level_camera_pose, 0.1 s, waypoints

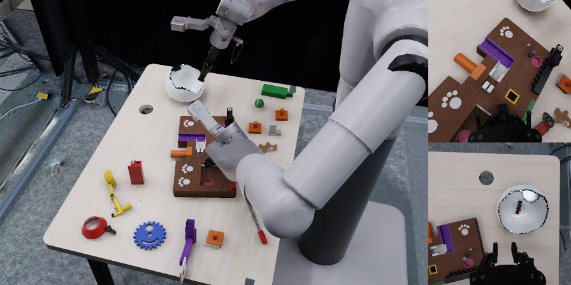R -35 837 1100, -35 93 10, 22 -2 97, 26. L 8 942 843, -17 81 56, 77 -24 59, 0. Camera 984, 0 72 69, 100 0 0
R491709525465593510522498597026 L502735461483581556577476559000

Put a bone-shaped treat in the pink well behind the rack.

R491710525464593511529500596025 L502736460483582555577476559000
